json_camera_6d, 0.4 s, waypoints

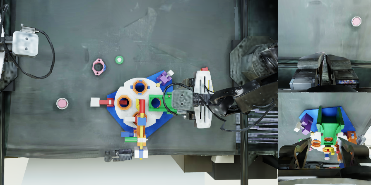R 125 20 719, -50 1 87, 0 100 -1, 62. L -322 -96 597, 3 3 100, 1 100 -3, 0. Camera 852, 6 -3 -100
{"right": {"position": [0.125, 0.020, 0.719], "rotation": [0.869, 0.009, 0.495, -0.004, 1.000, -0.011], "gripper": 0.062}, "left": {"position": [-0.322, -0.096, 0.597], "rotation": [1.000, -0.011, -0.025, 0.010, 1.000, -0.027], "gripper": 0.000}}

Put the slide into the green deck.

{"right": {"position": [0.178, -0.051, 0.759], "rotation": [0.961, -0.085, 0.263, 0.071, 0.995, 0.064], "gripper": 0.045}, "left": {"position": [-0.322, -0.096, 0.597], "rotation": [1.000, -0.011, -0.025, 0.010, 1.000, -0.027], "gripper": 0.000}}
